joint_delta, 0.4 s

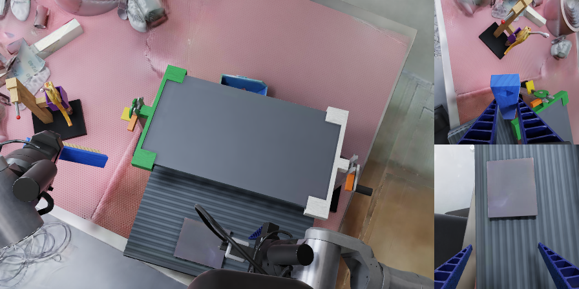R joints -36 -51 53 -140 -54 78 -88, 196 -42 102, 2 46 -89, 98 -16 -7, 103. L joints -52 124 -47 -140 75 55 -40, 347 384 297, 51 22 -83, 84 -32 43, 28. Camera 137 17 1105, 31 4 -95, 13 -99 0

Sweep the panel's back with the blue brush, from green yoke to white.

R500500500500500500500501 L557499407493250442519472
